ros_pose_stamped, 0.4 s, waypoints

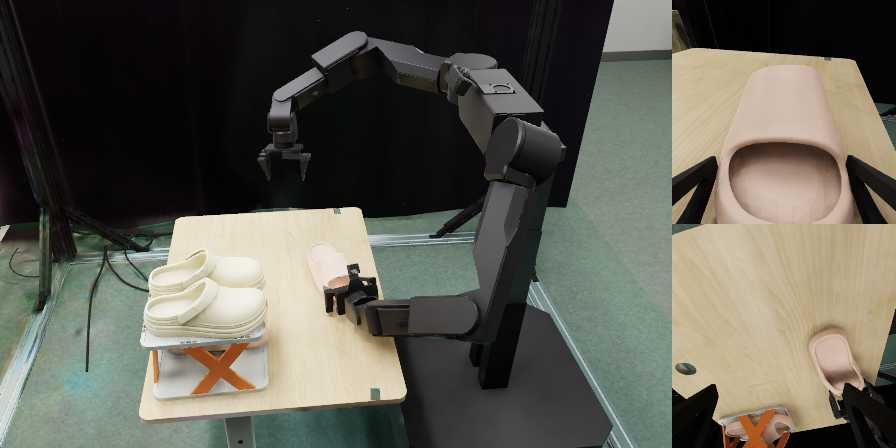R 499 -272 203, -1 22 -98, -97 23 7, 98. L 364 37 34, 27 -94 -20, -96 -28 0, 99. Camera 513 1324 1122, -8 -82 -56, -99 10 0
right_pose: {position: {x: 0.4993, y: -0.2724, z: 0.2028}, orientation: {x: -0.613, y: 0.782, z: 0.091, w: 0.062}}
right_gripper: {position: 0.0985}
left_pose: {position: {x: 0.3643, y: 0.0368, z: 0.0343}, orientation: {x: 0.620, y: -0.467, z: 0.503, w: 0.380}}
left_gripper: {position: 0.0989}

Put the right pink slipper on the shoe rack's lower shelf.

right_pose: {position: {x: 0.4993, y: -0.2723, z: 0.2028}, orientation: {x: -0.614, y: 0.782, z: 0.091, w: 0.062}}
right_gripper: {position: 0.0996}
left_pose: {position: {x: 0.3645, y: 0.0374, z: 0.0331}, orientation: {x: 0.622, y: -0.465, z: 0.504, w: 0.377}}
left_gripper: {position: 0.0585}
